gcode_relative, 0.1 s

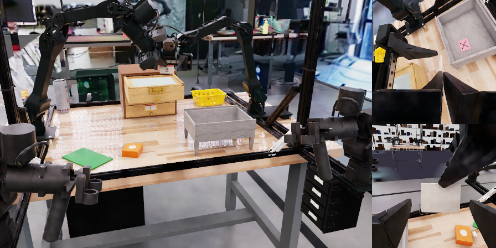R -123 -26 270, -94 29 -16, 29 96 3, 68. L -147 -10 292, 15 -66 -73, -87 27 -42, 2. Camera -1255 228 503, 90 -26 -36, -27 -96 0

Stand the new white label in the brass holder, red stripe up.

T1 G91 G1 X9.4 Y-5.4 Z0.4 A-0.1 B-0.3 C-1.4 S68.3
T2 G91 G1 X0.0 Y0.0 Z0.0 A0.0 B0.0 C0.0 S0.0
